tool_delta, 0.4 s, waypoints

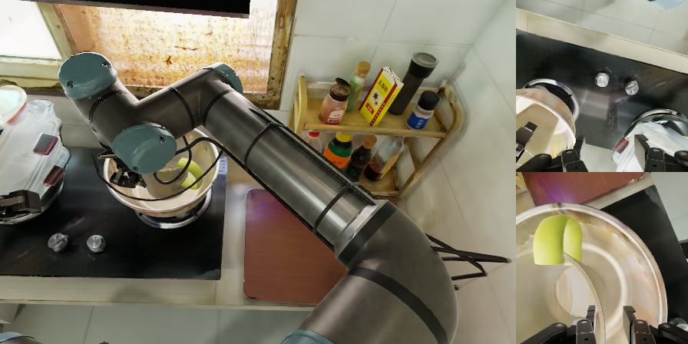R -210 630 410, 4 99 10, -38 10 -92, 33. L -367 512 255, -3 89 45, -96 10 -25, 56. Camera 919, 6 82 57, 100 -7 0

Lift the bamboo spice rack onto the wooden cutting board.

R506501449500499501501 L500500500500500500501
